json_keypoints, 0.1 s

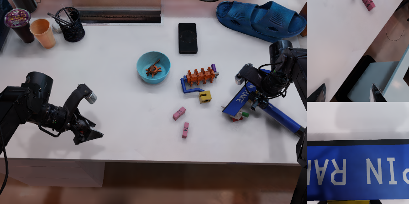R 452 -299 39, 8 9 -99, 78 -62 1, 34. L 285 189 145, 7 -67 -74, -66 -58 47, 49. Camera 17 -3 843, 46 5 -89, 5 -100 -3
{"right": {"points": [442.1, -309.8, 158.3, 430.6, -281.9, 39.0, 472.9, -315.5, 39.3]}, "left": {"points": [276.7, 270.1, 233.2, 262.2, 169.3, 161.0, 307.4, 209.3, 128.6]}}

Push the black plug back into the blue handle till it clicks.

{"right": {"points": [443.3, -308.7, 156.9, 422.6, -274.3, 37.9, 480.7, -320.2, 37.6]}, "left": {"points": [276.6, 270.1, 233.1, 261.5, 168.8, 161.4, 307.9, 209.8, 128.1]}}
